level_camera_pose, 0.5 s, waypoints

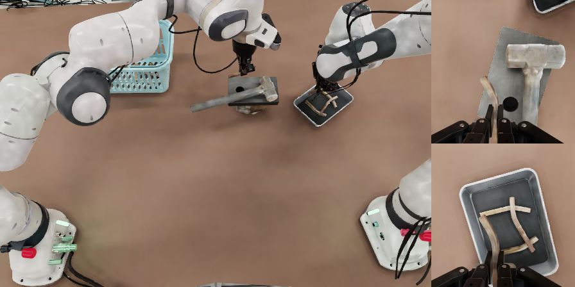R 356 985 707, 0 100 1, 40 1 -92, 9. L 85 908 724, 4 100 1, 29 0 -96, 9. Camera 1071, -1 89 45, 100 1 0
R589746427500600501540501408009 L521727431504600501529500404009

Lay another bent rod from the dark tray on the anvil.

R562724427500600500533500406000 L474712445504600501518500402000
